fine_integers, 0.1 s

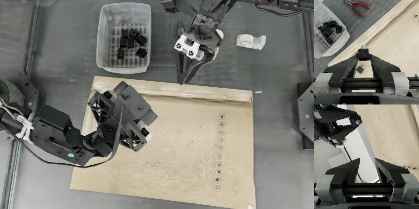R 44 -46 190, -72 41 -56, 39 -42 -82, 27. L -17 66 145, 58 -33 -74, -66 -72 -20, 23. Camera -168 -18 788, 24 5 -97, 4 -100 -4
4428,-4610,19021,-20355,-9492,6914,2685,-1730,6602,14483,26308,-11365,10923,2315

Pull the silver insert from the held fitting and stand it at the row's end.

4403,-1427,21824,-17288,-9975,6886,2780,-755,2617,18455,23866,-7356,14927,0
